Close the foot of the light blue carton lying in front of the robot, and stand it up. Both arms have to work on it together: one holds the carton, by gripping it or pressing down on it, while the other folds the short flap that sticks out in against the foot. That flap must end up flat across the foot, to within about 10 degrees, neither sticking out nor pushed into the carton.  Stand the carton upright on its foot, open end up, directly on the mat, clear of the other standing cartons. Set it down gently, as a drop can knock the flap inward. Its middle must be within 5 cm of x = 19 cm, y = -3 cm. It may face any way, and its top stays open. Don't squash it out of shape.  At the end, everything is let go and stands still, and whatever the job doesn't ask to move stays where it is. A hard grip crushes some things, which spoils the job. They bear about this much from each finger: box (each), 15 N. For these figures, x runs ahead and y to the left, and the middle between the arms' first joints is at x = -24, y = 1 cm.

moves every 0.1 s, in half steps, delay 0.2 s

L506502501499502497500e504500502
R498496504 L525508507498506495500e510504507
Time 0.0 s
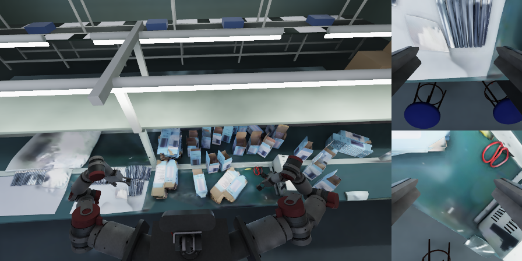C549 R610763357500596529574480565083e657719322 L375762350502600502600498505082e337716321

R498496504 L553512514496514489500e521506516
L581514520494522484500e532508526
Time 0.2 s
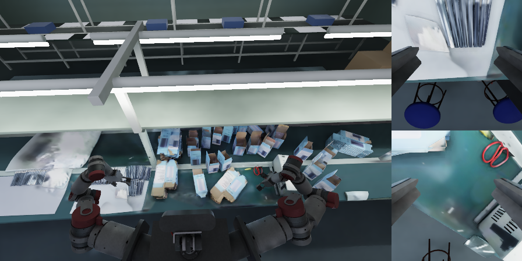C549 R610763357500596529574480565083e657719322 L377763350503600502600497502082e338716321

L603514526492528479500e544510534
L621514530494534475500e553512538
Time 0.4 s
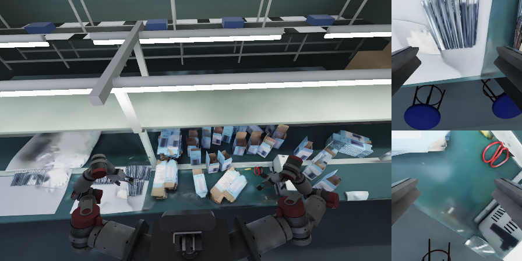C549 R610763357500596529574480565083e657719322 L385764353509600499599491494082e341717324

L638512531496536471500e561510539
L651508531496538470500e571506542
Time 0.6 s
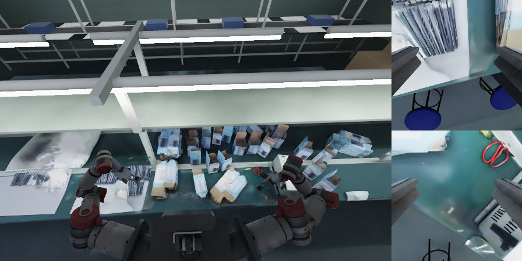C549 R610763357500596529574480565083e657719322 L398765356518598494596481481082e347718328

L658506530498542471500e579502543
L664504528503542470500e584498541
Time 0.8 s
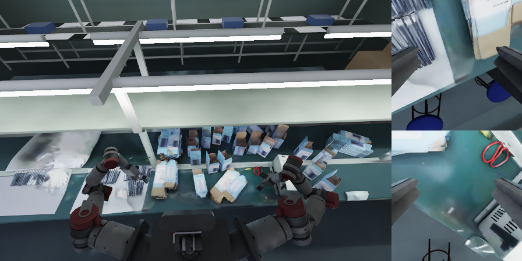C549 R610763357500596529574480565083e657719322 L414766359528595490589470467082e354719332

L666500527506540472500e589494537
L665500524508540473500e592490534
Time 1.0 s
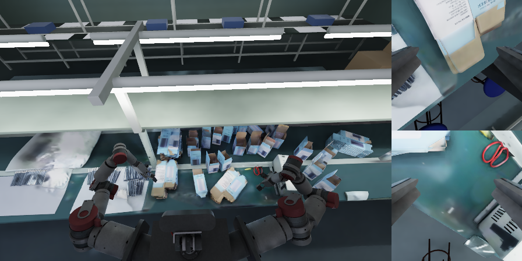C549 R610763357500596529574480565083e657719322 L431766363537592485578461452082e363718337

L660500521512538475500e593486528
L651504517515536478500e594482522
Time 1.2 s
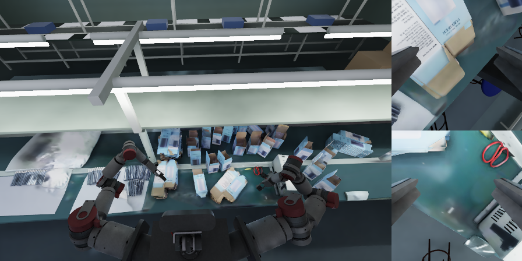C549 R610763357500596529574480565083e657719322 L448766365544588481565455439082e372717340

L641504515516532481500e589480517
L628504513518530484500e585478511
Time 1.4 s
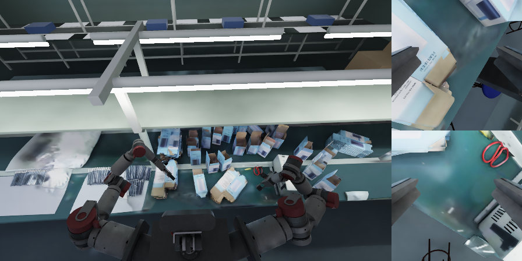C549 R610763357500596529574480565083e657719322 L464766368549585480551453428082e382715343

L613504513519526487500e579478506
L599506511518522491500e570478502
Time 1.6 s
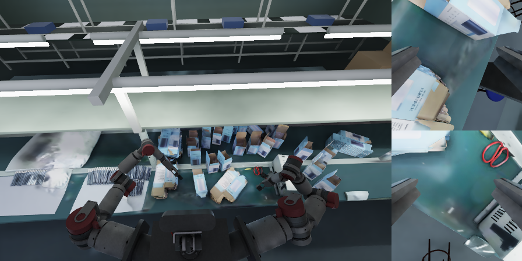C549 R610763357500596529574480565083e657719322 L478766369552583479538456419082e390713344

L580506509517520492500e558480498
L562506509516516494500e546486497
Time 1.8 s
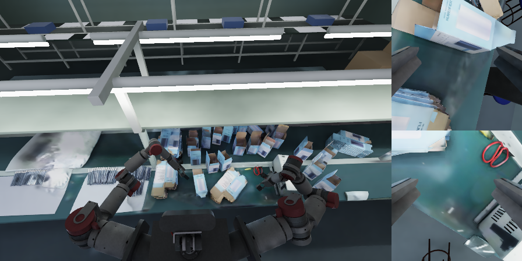C549 R610763357500596529574480565083e657719322 L488766371554582480529460413082e398710345

L546506506511510496500e533492496
L525506503505504498500e519496498
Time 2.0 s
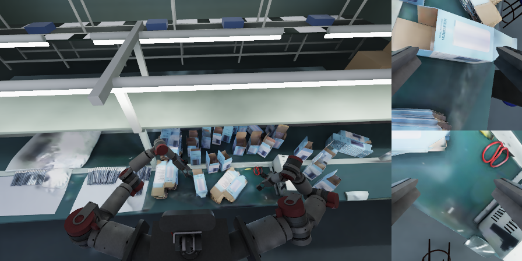C549 R610763357500596529574480565083e657719322 L495766372555582482522465409082e403709345

L510506502e505500498
L502506501
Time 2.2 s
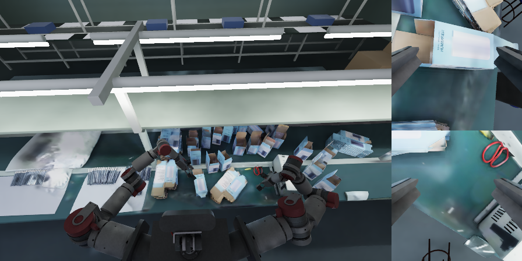C549 R610763357500596529574480565083e657719322 L498766372555581482520466408082e405708344

L500506500
L499506502
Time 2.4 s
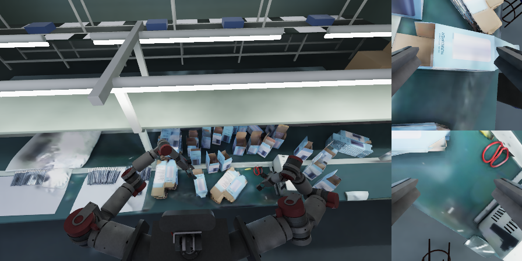C549 R610763357500596529574480565083e657719322 L499766372555582482520467408082e406708344

L499506502
L499506502
L497504501
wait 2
R482504500499496502500e492508503
R432514504499482511500e472526513
R368522505499466522500e446550521
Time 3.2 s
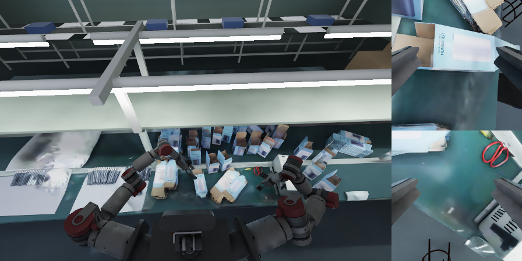C549 R609763357500596529573480565083e656720323 L499766372555582483520467408082e406708344

R316524496499456530500e417566527
R282514480498448537500e396574524
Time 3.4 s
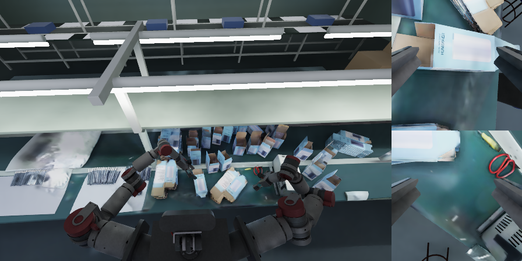C549 R597765358489595529566485574083e650724325 L499766372555582483520467408082e406708344

R267500460499448539500e383572518
R276484446502450538500e381564509
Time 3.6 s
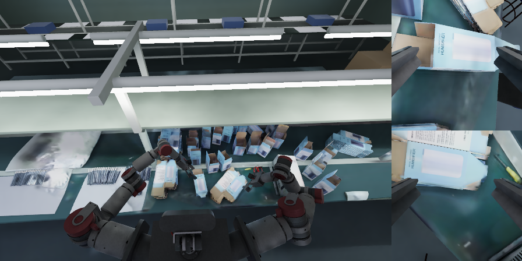C549 R574767357472593525552493585083e640731328 L499766372555582483520467408082e406708344

R303472439504454535500e390552499
R347470444503466528500e410538494
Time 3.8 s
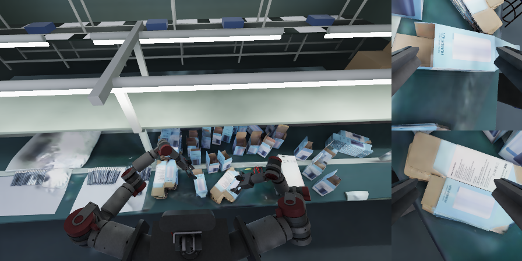C549 R550766352455587519535498594083e629738329 L499766372555582483520467408082e406708344

R408478461500480518500e445522494
R464490483500492509500e480508495
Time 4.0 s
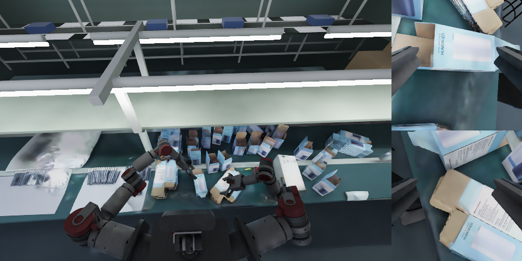C549 R534763346444582513523499597083e619742329 L499766372555582483520467408082e406708344

R493498497
hold
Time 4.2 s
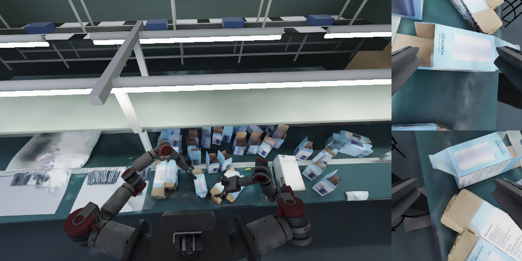C549 R529761344440580511519500598083e616743329 L499766372555582483520467408082e406708344

hold
hold
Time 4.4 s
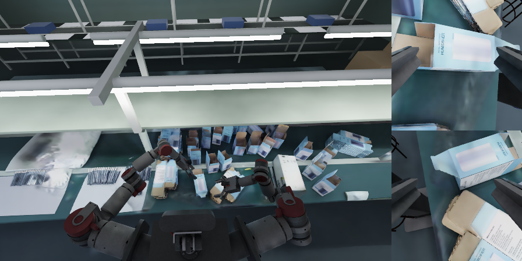C549 R529761344440580511519501598083e616744328 L499766372555582483520467408082e406708344

R494502499500502500460 L505506498502502501500
R486504498500502500460 L510514498
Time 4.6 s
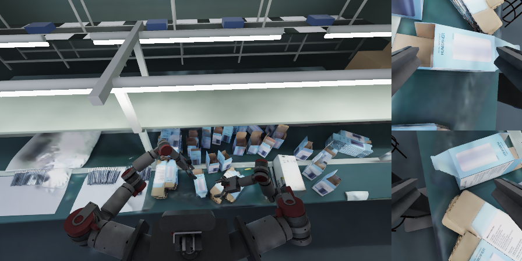C549 R529761344440580511519501598083e616744328 L499766372555582483520467408082e406708344

R483504499500500500460 L512516499502502501500
R483504499500500500460 L510516498504502500500
